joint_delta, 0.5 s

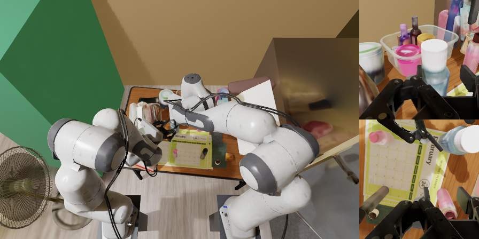R joints 34 0 -4 -132 2 130 111, 436 -50 191, -4 1 -100, 99 9 -4, 44. L joints -13 9 -9 -159 -161 117 -3, 446 36 132, 72 -64 -27, -66 -75 -1, 58. Camera -92 5 1207, 47 -1 -88, -1 -100 1

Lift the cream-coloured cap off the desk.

R476441470377514559255501 L516328513399618530544487
